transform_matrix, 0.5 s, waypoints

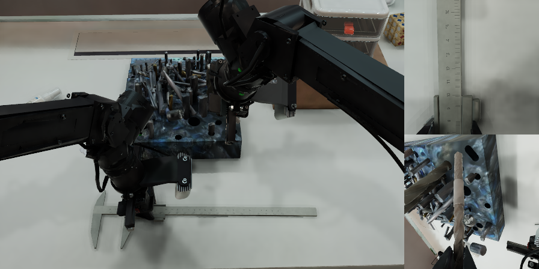R 409 -43 196, 47 20 -86, -88 12 -46, 9. L 325 80 14, -3 -29 -96, -100 5 1, 29. Camera -124 13 718, 66 -4 -75, -5 -100 1
right matrix: -0.009 -0.880 0.475 0.409 -0.972 0.118 0.202 -0.043 -0.234 -0.460 -0.857 0.196; gripper: 0.009
left matrix: -0.041 -0.999 -0.026 0.325 -0.955 0.047 -0.292 0.080 0.293 0.013 -0.956 0.014; gripper: 0.029

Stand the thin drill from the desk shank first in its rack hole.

right matrix: -0.429 -0.802 0.416 0.426 -0.689 0.588 0.422 -0.002 -0.583 -0.105 -0.805 0.209; gripper: 0.000
left matrix: -0.040 -0.999 -0.026 0.325 -0.955 0.046 -0.293 0.080 0.294 0.013 -0.956 0.014; gripper: 0.018
